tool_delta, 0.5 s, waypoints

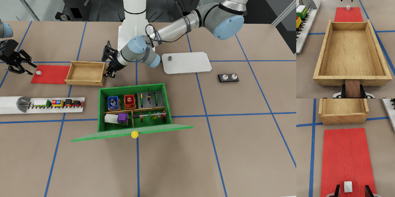R -644 654 469, 36 93 -5, -8 -2 -100, 51. L -219 670 471, -64 76 1, 2 0 100, 27. Camera 707, 4 91 42, 100 -5 0

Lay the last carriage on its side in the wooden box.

R552560507453527556522 L500500500500500500473
